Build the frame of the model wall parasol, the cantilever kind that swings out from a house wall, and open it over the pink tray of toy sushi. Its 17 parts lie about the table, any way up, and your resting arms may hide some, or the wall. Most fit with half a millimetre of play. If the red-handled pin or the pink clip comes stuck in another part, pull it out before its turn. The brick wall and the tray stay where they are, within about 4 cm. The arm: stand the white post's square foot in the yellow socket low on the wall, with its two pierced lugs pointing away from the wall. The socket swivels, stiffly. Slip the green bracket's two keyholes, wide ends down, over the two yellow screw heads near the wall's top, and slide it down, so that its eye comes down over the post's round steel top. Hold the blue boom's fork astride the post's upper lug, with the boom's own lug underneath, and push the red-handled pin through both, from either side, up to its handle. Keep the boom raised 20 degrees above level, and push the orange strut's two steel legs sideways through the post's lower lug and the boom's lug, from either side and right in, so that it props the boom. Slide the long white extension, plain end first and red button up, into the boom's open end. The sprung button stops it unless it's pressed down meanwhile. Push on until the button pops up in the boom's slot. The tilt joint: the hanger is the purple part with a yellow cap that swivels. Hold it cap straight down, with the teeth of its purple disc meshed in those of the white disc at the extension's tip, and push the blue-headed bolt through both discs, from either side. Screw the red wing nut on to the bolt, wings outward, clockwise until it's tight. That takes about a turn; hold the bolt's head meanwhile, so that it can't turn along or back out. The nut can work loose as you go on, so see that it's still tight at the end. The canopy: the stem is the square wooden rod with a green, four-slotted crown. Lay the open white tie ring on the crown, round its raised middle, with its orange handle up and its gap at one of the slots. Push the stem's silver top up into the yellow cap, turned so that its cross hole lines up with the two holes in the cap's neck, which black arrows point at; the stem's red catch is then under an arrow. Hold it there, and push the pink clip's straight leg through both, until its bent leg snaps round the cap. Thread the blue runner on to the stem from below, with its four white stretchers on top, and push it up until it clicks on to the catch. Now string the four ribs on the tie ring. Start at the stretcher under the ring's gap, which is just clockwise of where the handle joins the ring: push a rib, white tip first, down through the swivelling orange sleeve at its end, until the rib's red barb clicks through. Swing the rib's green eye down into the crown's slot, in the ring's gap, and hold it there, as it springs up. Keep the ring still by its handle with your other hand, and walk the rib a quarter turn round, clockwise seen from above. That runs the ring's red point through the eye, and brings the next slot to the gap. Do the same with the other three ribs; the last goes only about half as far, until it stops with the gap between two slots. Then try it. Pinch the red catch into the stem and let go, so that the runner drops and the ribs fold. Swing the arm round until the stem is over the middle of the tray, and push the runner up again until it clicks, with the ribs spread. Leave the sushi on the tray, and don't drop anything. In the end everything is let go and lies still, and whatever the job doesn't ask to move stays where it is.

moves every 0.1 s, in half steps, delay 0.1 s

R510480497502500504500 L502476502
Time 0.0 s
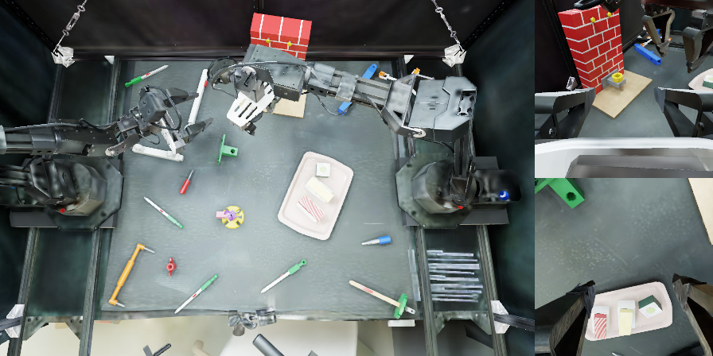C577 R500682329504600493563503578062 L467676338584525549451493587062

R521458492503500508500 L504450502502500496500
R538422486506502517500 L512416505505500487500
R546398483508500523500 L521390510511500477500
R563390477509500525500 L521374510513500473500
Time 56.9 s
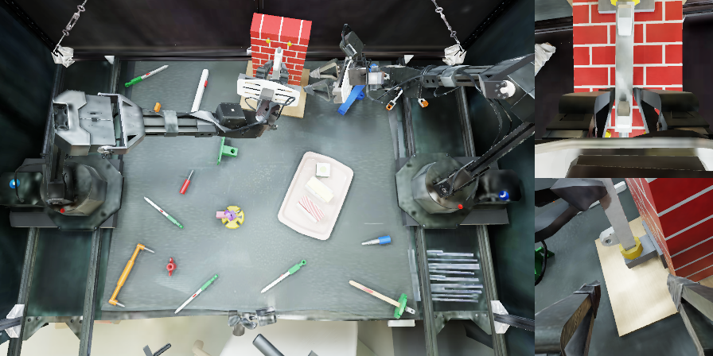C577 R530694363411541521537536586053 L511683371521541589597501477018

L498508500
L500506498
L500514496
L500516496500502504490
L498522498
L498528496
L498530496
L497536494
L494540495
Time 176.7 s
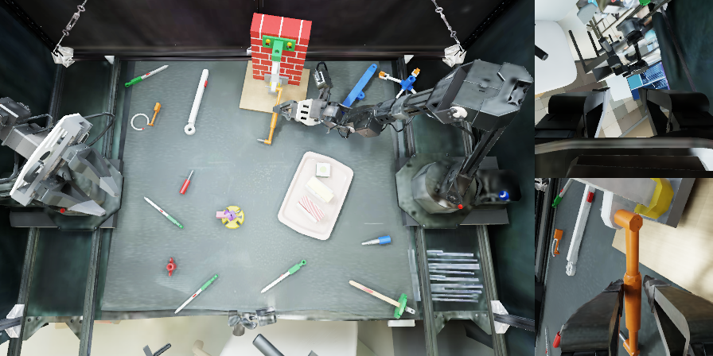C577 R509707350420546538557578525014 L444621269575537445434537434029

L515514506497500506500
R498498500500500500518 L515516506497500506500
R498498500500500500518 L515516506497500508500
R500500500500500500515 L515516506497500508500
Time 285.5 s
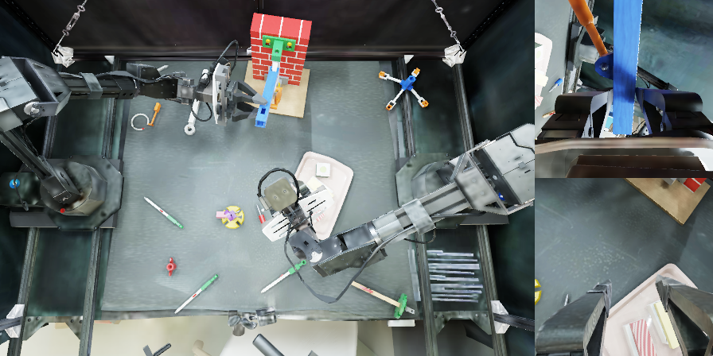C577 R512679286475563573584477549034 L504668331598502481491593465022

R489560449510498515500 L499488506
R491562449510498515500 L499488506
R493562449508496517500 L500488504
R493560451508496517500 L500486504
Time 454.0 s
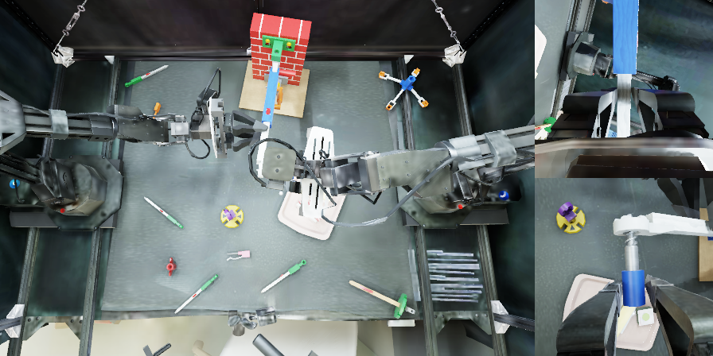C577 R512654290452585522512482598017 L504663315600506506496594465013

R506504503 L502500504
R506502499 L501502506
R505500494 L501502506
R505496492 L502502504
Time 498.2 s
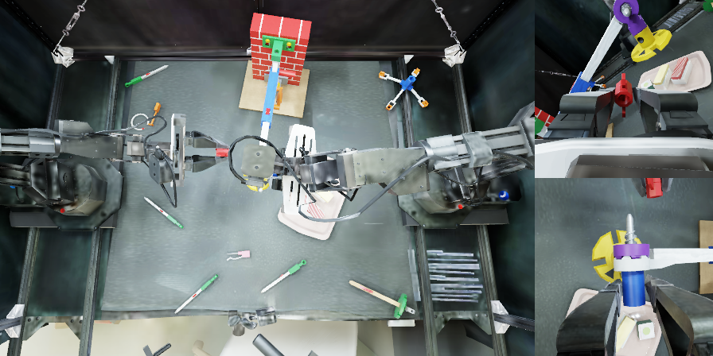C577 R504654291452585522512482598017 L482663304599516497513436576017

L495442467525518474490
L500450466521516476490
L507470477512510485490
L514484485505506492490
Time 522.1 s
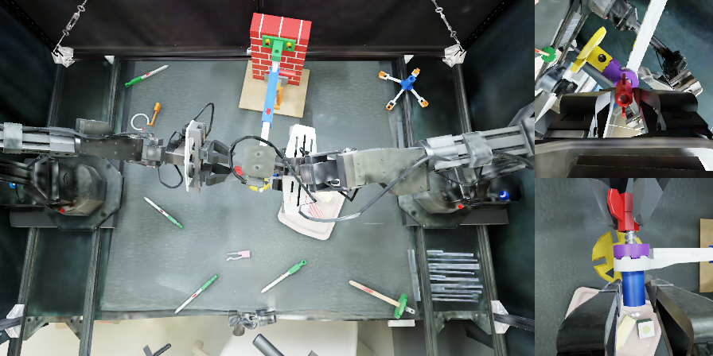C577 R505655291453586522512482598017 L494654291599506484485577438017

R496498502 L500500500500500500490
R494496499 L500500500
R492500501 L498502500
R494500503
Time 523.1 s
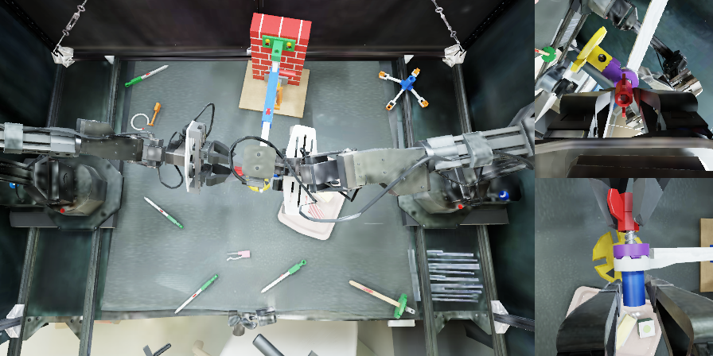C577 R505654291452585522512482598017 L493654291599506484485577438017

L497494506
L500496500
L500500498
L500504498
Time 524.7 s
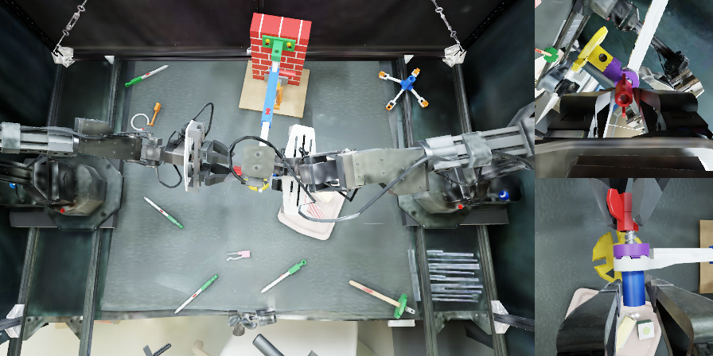C577 R505655291452585522512481598017 L493654291598507484485577438017

L506502501
L508502503
L510502505
L511500507
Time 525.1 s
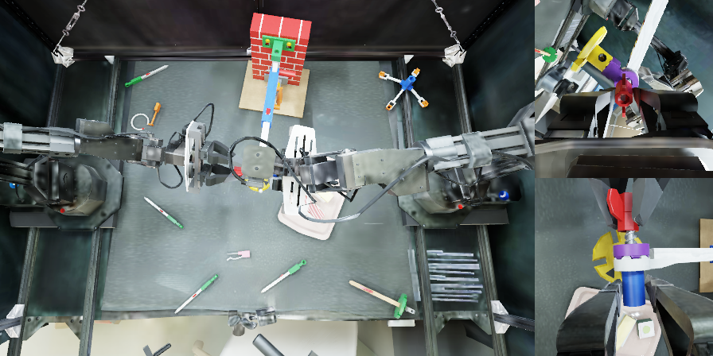C577 R505655291453585522512481598017 L493655291599506484485577438017

R496496502 L511496507
R496496502 L513494505
R496498502 L517494506
R496496502 L500500500
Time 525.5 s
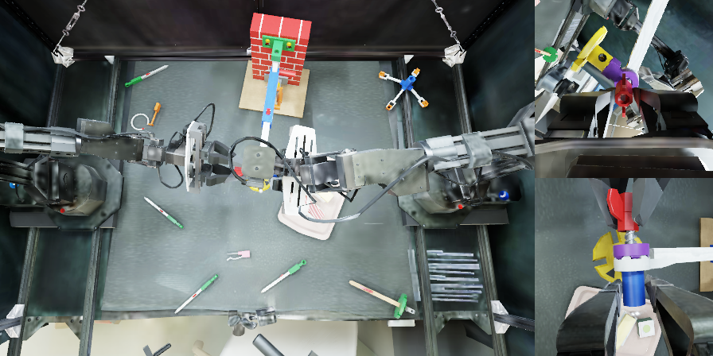C577 R505655291453586522512482598017 L494655291598507484485578439017

R494498501 L500500500500500500490
R494496501 L500502500
R494498501 L498504502
R494498501 L496502504
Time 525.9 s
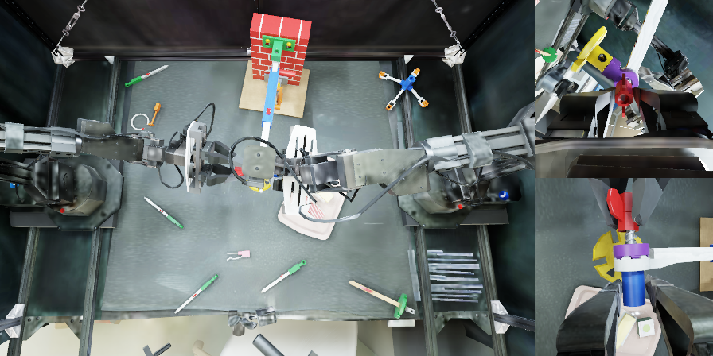C577 R505655291453586522512482598017 L494655291599506484485577439017

R494496499 L496502502
R496496502 L498502504
L500504504
L500504502
R498498502 L501498506
L503494506500500500490
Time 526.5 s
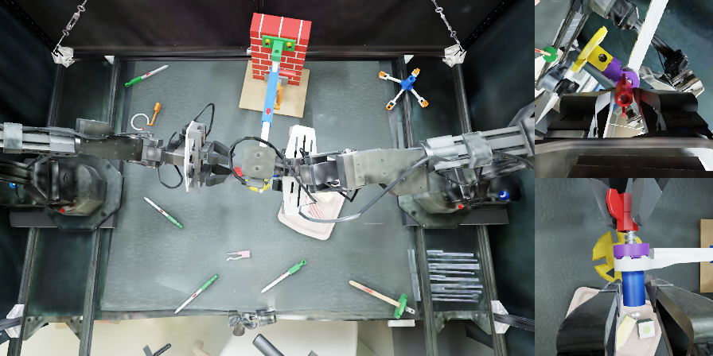C577 R505655291453585522512482598017 L493654291598506484485578439017

L505490509
L505490509
L507492509
L510494505
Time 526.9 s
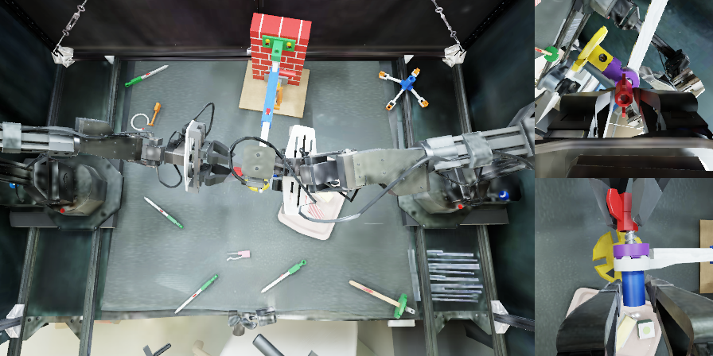C577 R505654291452585522512482598017 L493654291598507483484578439017

L512494497500502498490
L500500500500500500490
L500500500
L500500500
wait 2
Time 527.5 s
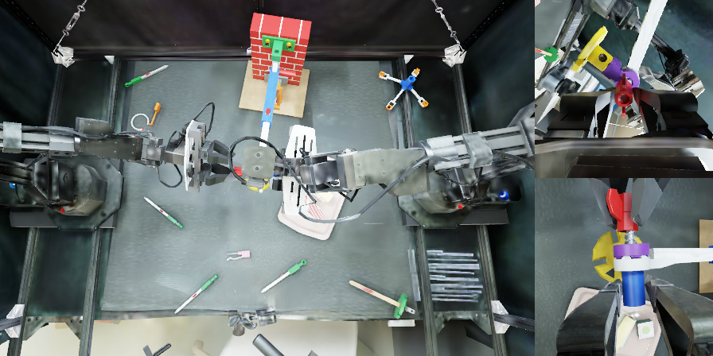C577 R505654291452585522512481597017 L493654291598507483484578439017

hold
L496498502
L496494504
L494498503
L494496503
L497490506500500498490
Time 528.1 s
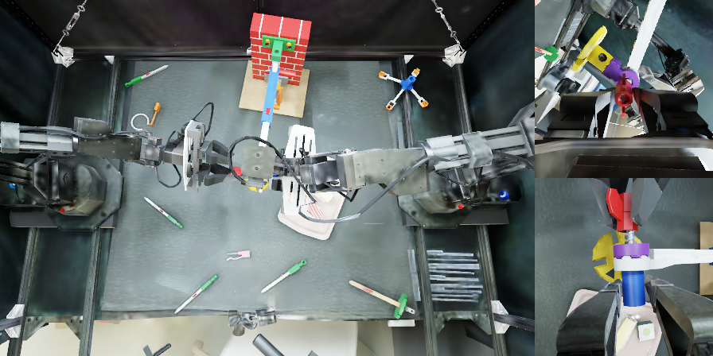C577 R504654291452585522512482598017 L493654291598507483484578439017

L501484508
L503484508
L503484508
L503484508
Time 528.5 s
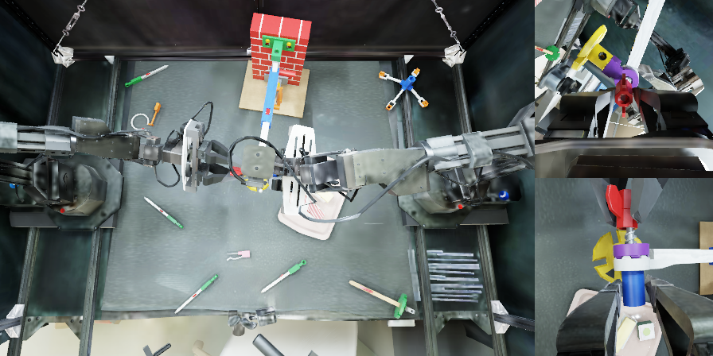C577 R504654291452585522512482598017 L492654291598508482483578439017

L503484508
L503490506
L501496506
L501502506498498500490
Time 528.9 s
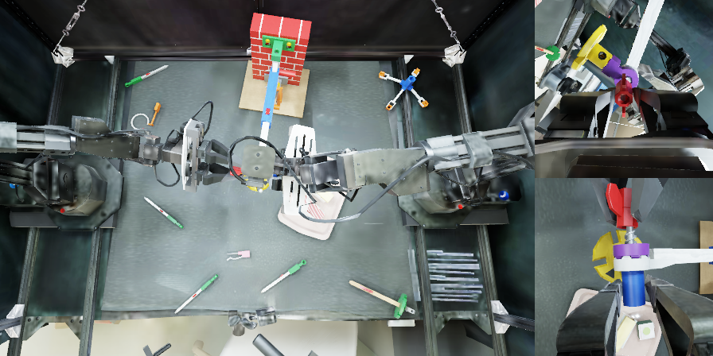C577 R504654291452585522512482598017 L492653291598507482484578440017

L502504504
L500506504
L500504504
L502504504
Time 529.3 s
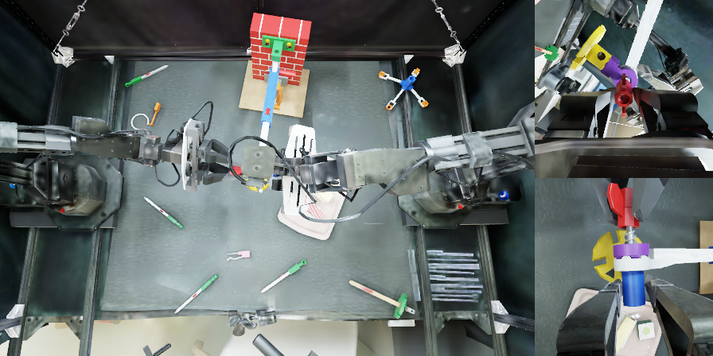C577 R504654291452585522512482598017 L492653291598507483484578439017

L502502504
L500502504
hold
L502502504
hold
L500502504
L502502504
hold
L504498502
L508494505500500498490
L510492505
L510494505
L510492505
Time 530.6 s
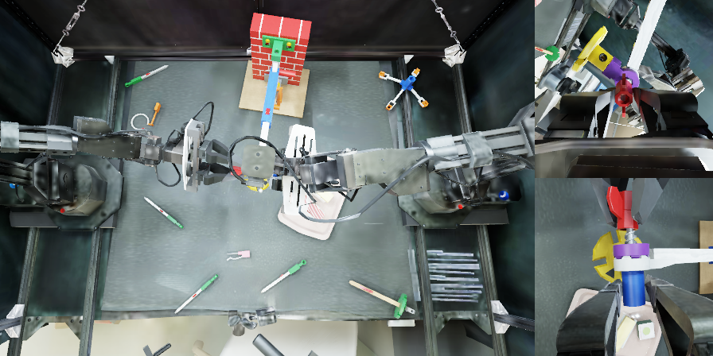C577 R504654291452585522512482598017 L493654291598507482483578439017

L510492501
L512492503
L512494501
L514492501
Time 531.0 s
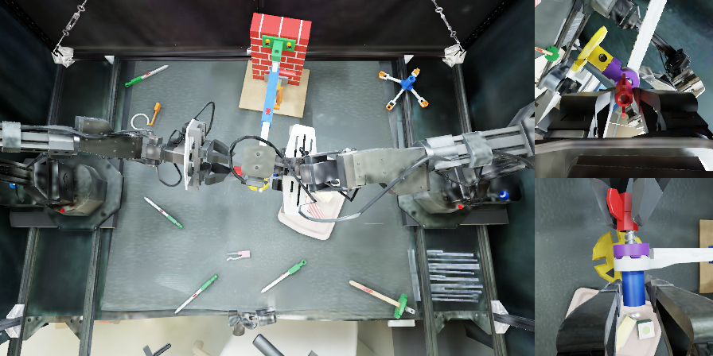C577 R505654291453585522512482598017 L493654291598507482483578439017

L500500500500500500490
R496500500 L500500500
L498500500
R496498500
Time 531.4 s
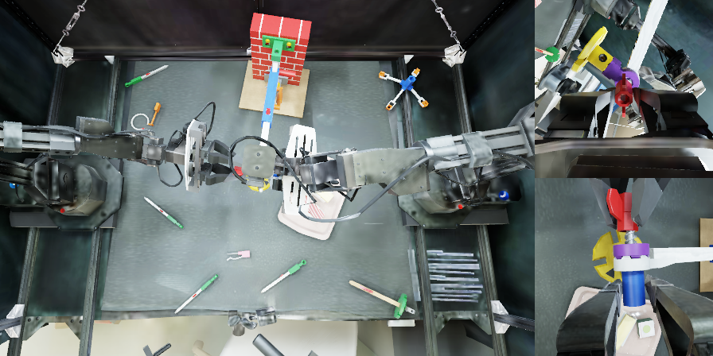C577 R505655291453585522512482598017 L493654291598507482483578439017

R496500500 L500500500529502495490
R496498502 L500498500557504490490
L500500500572504488490
L506500503574504488490
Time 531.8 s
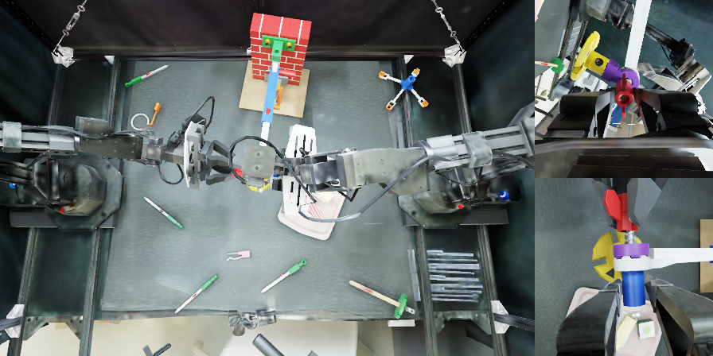C577 R505654291452585522512482598017 L493655291598507483487592464017

L508498503574504488490
L510494501576504486490
L508496501576504486490
L506494499576506486490
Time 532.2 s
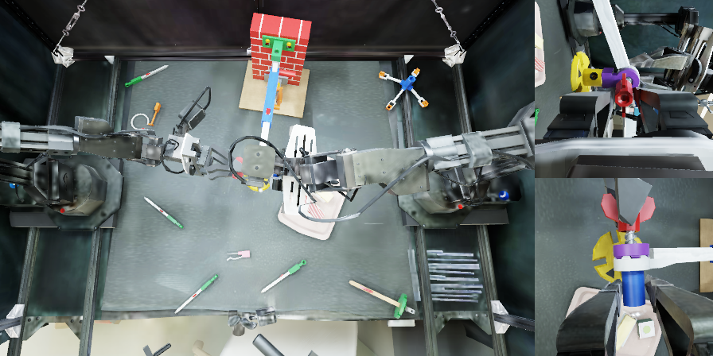C577 R505655291453585522512482598017 L493655292598507484494599512017

L504494498576506488490
L504490498576506486490
L504492498578506486490
L504490498576506486490
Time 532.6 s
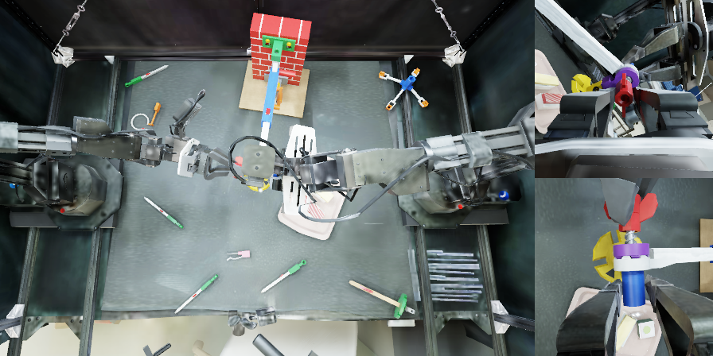C577 R505655291453585522512482598017 L493656292598508484503582557017

L504490496576506486490
L504490496576506484490
L505490494547506489490
L503488494519504494490
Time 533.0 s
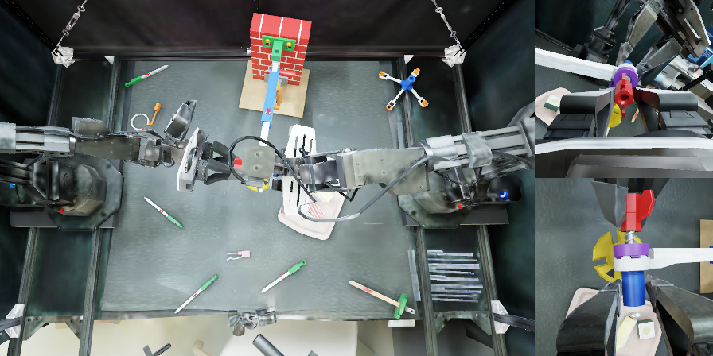C577 R505655291452585522512482598017 L493655293598508485510549587017

L501492494
L498490496
L500500500500500500490
L500500500
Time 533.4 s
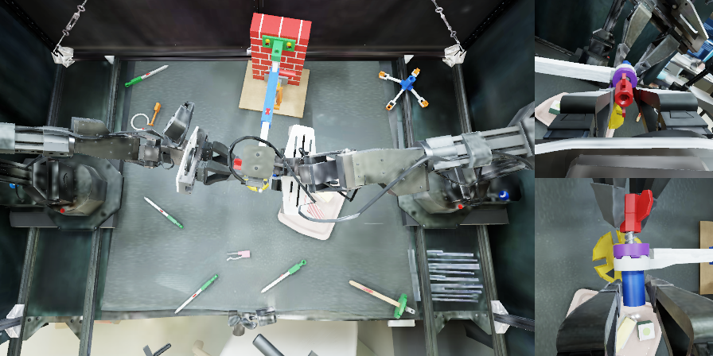C577 R504654291452585522512481598017 L493655293598507484510548587017

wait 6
L500498498527502495490
L504498498555504490490
L506500499570506487490
L508500497572506488490
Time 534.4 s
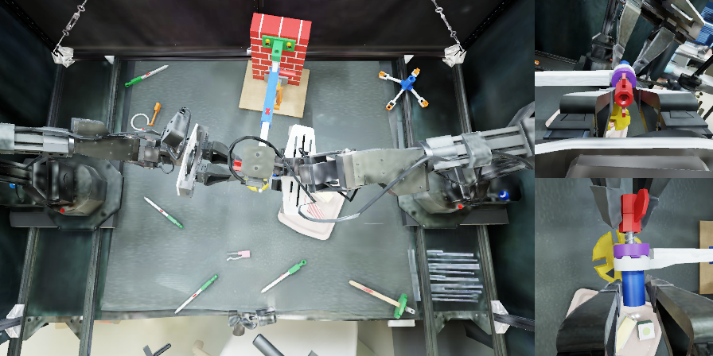C577 R504654291452585522512482598017 L493655293599507484514521597017

L508500497572506488490
L507500495574506488490
L507498495574506488490
L508500497572506488490
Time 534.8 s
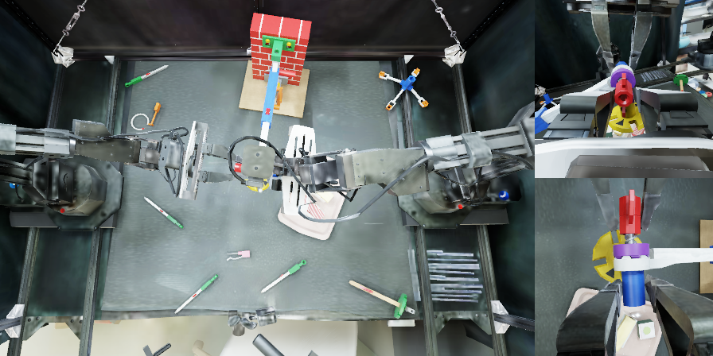C577 R504655291452585522512482598017 L494655293599507485517472595017

L511502495572508488490
L513500493572508488490
L511500493543504493490
L509500495516502498490
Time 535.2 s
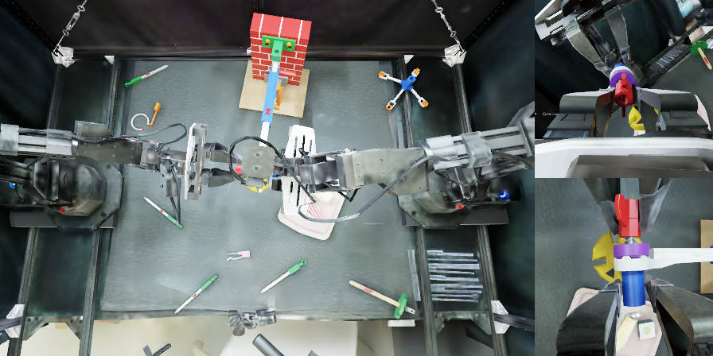C577 R505655291453585522512482598017 L495654293599507484516435574017

L505498492
L505500492
L500500500500500500490
hold
